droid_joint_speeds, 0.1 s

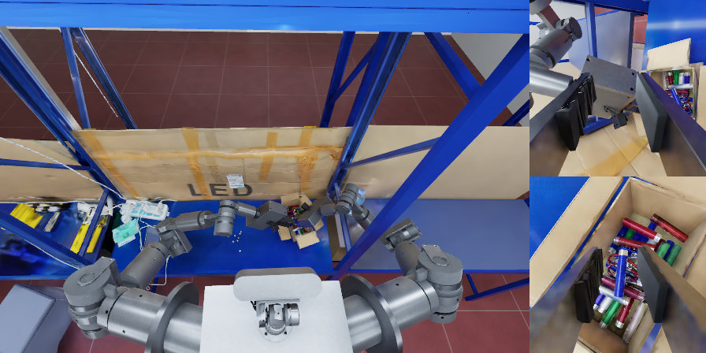R joints 140 -58 -126 -103 52 95 14, 459 -179 116, 33 46 -82, 73 -68 -9, 26. L joints 30 86 -23 -98 -53 66 80, 343 -104 271, 0 -82 -57, 0 57 -82, 30. Camera -128 36 1299, 57 -4 -82, -4 -100 1

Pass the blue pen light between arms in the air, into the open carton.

[0.06, 0.00, 0.07, -0.10, 0.06, 0.15, 0.05, 0.73, 0.00, 0.00, 0.00, 0.00, 0.00, 0.00, 0.00, 0.68]
